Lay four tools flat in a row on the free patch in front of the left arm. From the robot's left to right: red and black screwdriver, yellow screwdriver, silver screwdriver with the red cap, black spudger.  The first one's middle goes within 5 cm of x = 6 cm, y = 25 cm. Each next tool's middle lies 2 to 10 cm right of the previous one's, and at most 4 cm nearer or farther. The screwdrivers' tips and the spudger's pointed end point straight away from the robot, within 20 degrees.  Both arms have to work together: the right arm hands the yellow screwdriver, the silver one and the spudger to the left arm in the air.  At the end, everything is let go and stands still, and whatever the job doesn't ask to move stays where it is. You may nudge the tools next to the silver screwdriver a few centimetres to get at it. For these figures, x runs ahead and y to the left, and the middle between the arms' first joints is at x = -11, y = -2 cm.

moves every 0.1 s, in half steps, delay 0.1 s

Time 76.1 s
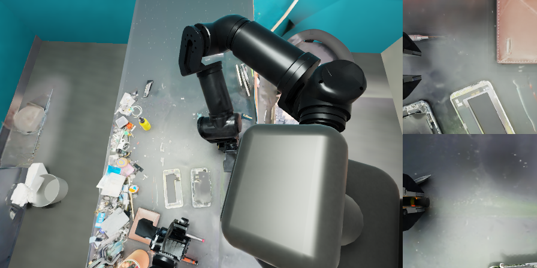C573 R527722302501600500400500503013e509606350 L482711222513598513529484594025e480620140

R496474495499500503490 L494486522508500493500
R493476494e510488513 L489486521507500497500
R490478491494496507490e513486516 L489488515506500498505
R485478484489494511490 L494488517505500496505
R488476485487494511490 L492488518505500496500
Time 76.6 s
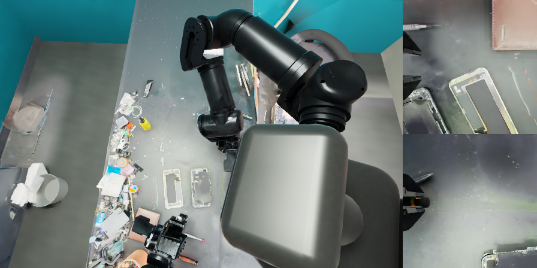C573 R525717301496600497400496501013e510603353 L482709226518597518528477593028e478619141

R490482491491496510490 L493490516
R489486489491494510490 L491490516505500496500
R484486482486492514490 L492488518507500495500
R484484482487492516490 L490486519507500497500
R490488491491496510490 L493490514
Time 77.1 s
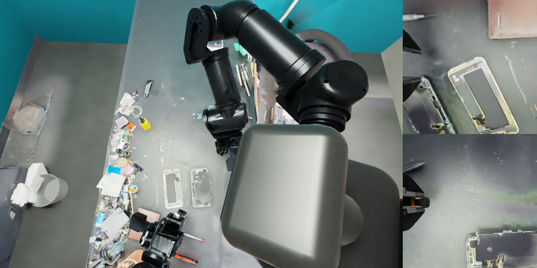C573 R521713297485598486401485496013e512598356 L481706230522595522527472592029e477620143

R489488487491494510490 L493490514505500496500
R485488484488492513490 L494488517506500493500
R484486481487492516490 L490486519505500496500e498508507
R489490489491494510490 L493490514e501508504
R490488487489494511490 L495490515505500496500
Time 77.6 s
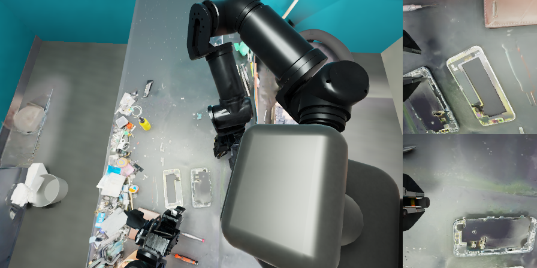C573 R517710293475594475404472492013e514596357 L480704234526593526527467591029e476620144

R485486484488492513490 L496490517507500495500
R485486484486492514490 L492488518507500495500
R487490490491494510490 L494490513
R486492493491496510490 L493490516506500498500
R481488484487492516490 L494486517507500495500
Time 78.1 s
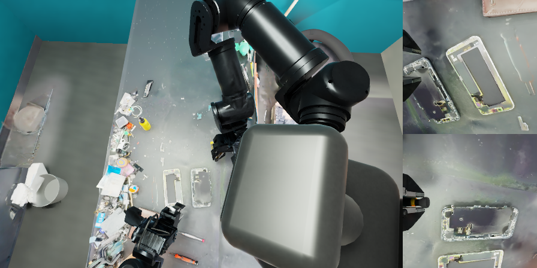C573 R513707289467587464408461489013e515594358 L480702237530591530525462589029e475621146

R481486486487492516490 L492486518507500495500
R488492492493494509490e509500507 L491490514
R487492490491494510490e509502507 L493490516503500497500
R483488485488494513490 L494488517505500496500
R483488485487492516490 L490486519507500495500
